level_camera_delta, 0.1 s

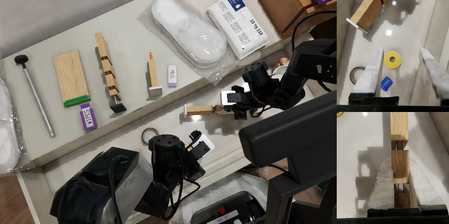R 177 872 179, -63 77 -4, -6 0 100, 18. L 71 744 37, 46 79 41, 64 2 -76, 44. Camera 762, 0 98 19, 100 0 0

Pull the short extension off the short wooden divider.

R492472483500481502482 L501499502500499500499
